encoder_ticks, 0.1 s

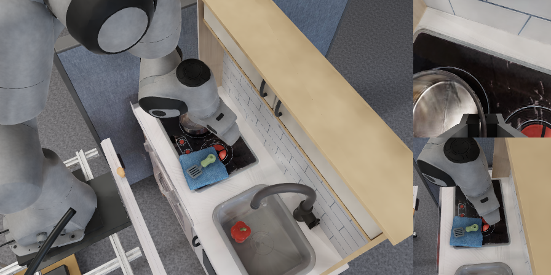R joints -8 27 18 -152 36 189 -3, 419 39 32, 18 7 -98, 34 -94 -1, 5. Camera 163 -432 893, 24 44 -86, 88 -47 0
1961,2350,2257,322,2455,4203,2019,5

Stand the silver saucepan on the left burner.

1938,2380,2274,336,2445,4229,2014,2
